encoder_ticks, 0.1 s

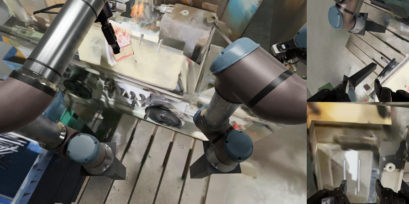R joints 34 -96 109 -94 -78 -126, 378 -522 268, 9 26 -96, -94 35 0, 60. L joints 67 -93 83 -56 -118 60, 334 166 445, -52 -30 -80, 81 14 -58, 54. Camera -180 31 998, 46 0 -89, -2 -100 -1
2433,955,3293,981,1166,612,60,2805,992,2996,1406,700,2731,54

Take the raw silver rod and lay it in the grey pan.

done
